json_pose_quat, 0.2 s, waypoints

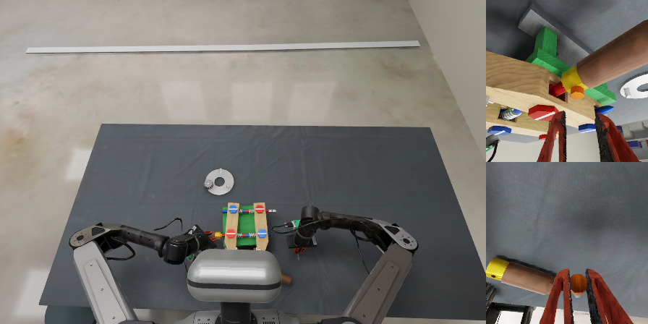R 288 -225 81, -25 5 -97, 5 -100 -7, 12. L 329 104 170, 41 -35 -84, 70 71 4, 22. Camera 52 -24 1212, 50 1 -87, -1 -100 -2
{"right": {"position": [0.288, -0.225, 0.081], "rotation": [0.030, -0.991, -0.027, 0.127], "gripper": 0.012}, "left": {"position": [0.329, 0.104, 0.170], "rotation": [0.267, 0.369, 0.886, -0.087], "gripper": 0.022}}

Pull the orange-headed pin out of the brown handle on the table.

{"right": {"position": [0.293, -0.230, 0.068], "rotation": [0.024, -0.989, -0.013, 0.145], "gripper": 0.000}, "left": {"position": [0.329, 0.104, 0.169]}}
